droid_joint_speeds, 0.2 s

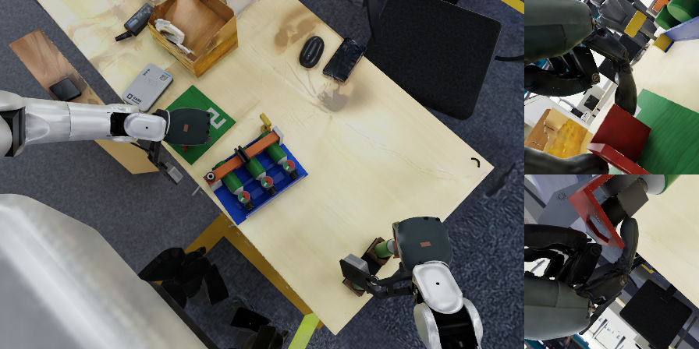R joints -46 -34 62 -96 44 36 1, 422 -205 155, 19 -20 -96, 64 77 -3, 35, tips 23 103 129, 3 149 141, -23 94 76, -48 99 82, -69 120 74. L joints -20 49 -59 -76 -77 9 -7, 350 340 29, 40 26 -88, -55 84 0, 35, tips 20 -63 79, 10 -141 140, -18 -102 65, -33 -120 76, -54 -128 64. Camera 180 -41 901, 23 20 -95, 66 -75 0

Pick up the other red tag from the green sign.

[-0.16, -0.01, -0.07, -0.30, -0.17, 0.39, 0.05, 1.00, 0.000, 0.006, -0.002, 0.000, 0.000, 0.000, 0.000, 0.000, 0.000, 0.000, 0.000, 0.000, 0.000, 0.000, 0.000, 0.00, 0.00, 0.00, 0.00, 0.00, 0.00, 0.00, 1.00, 0.000, 0.000, 0.000, 0.000, 0.000, 0.000, 0.000, 0.000, 0.000, 0.000, 0.000, 0.000, 0.000, 0.000, 0.000]
